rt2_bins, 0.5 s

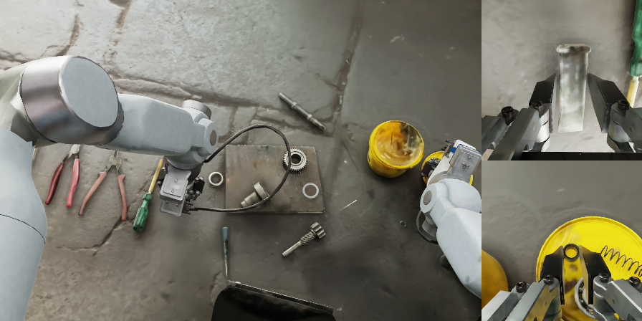R 663 -330 26, 62 -13 -77, -21 -98 -1, 15. L 438 215 31, -9 12 -99, -1 99 12, 28. Camera 109 -4 1187, 36 9 -93, 24 -97 0

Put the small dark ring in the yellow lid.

0 129 128 121 128 128 128 255 128 129 117 128 128 128 255
